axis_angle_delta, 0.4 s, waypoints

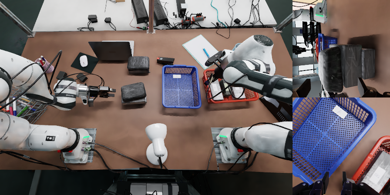R 330 -342 214, 0 14 -99, 59 -80 -11, 30. L 300 268 121, 4 -94 -35, -2 34 -94, 88. Camera -11 34 933, 32 2 -95, 0 -100 -2

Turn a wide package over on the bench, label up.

right position: -0.8 18.4 -0.6; rotation: 0.37 -0.19 0.91 30.7; gripper: 3.0
left position: 0.0 0.0 0.0; rotation: -0.79 0.28 0.55 0.1; gripper: 8.9
